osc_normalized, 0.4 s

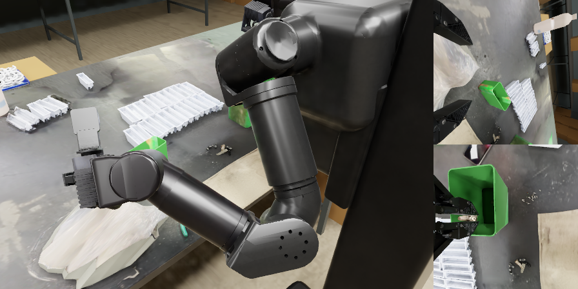R 476 -200 176, 9 10 -99, -5 99 9, 12. L 263 447 205, 75 -30 -59, -37 -93 0, 103. Camera -404 630 740, 64 -50 -58, -62 -79 0

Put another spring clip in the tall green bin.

[0.004, -0.016, -0.124, 0.000, 0.000, 0.000, 1.00, 0.000, 0.000, 0.000, 0.000, 0.000, 0.000, -1.00]
